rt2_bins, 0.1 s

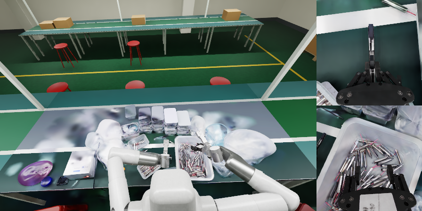R 419 -232 189, 62 24 -75, 35 -94 0, 50. L 419 -5 46, 54 -7 -84, -11 -99 1, 10. Camera -68 36 1161, 69 1 -72, -2 -100 -3

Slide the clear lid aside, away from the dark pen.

0 128 128 128 128 128 128 74 128 128 122 128 128 128 255
